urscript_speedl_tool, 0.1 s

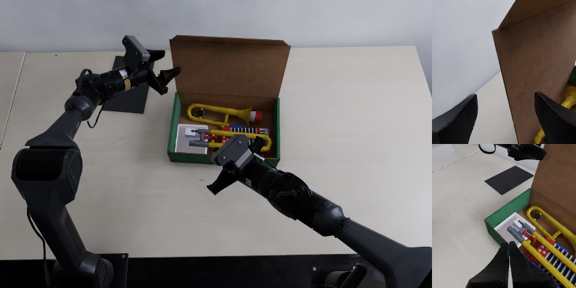R -2 698 270, -58 56 59, 70 -2 72, 0. L -137 706 539, 73 33 60, 63 2 -78, 64. Camera 911, -1 92 39, 100 1 0

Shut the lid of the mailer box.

speedl(in_tool([0.000, 0.000, 0.000, 0.00, 0.00, 0.00]), a=5) # right
rq_move(255) # right
speedl(in_tool([0.023, 0.088, 0.081, 0.08, 0.03, 0.02]), a=5) # left
rq_move(90) # left
